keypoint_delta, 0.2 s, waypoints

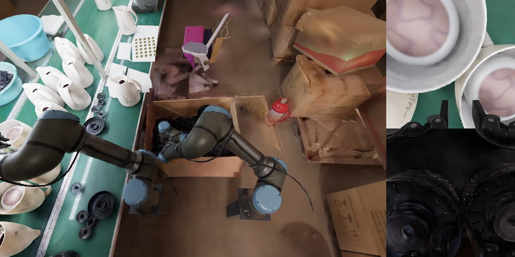R -194 1300 487, -1 98 -18, 100 0 -5, 30. L -988 875 384, -6 98 16, -48 -17 86, 30. Camera 1088, -1 88 47, 100 1 0

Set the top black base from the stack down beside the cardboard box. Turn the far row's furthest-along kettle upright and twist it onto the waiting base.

R499509498504501500495501501 L500522503503502496499500504
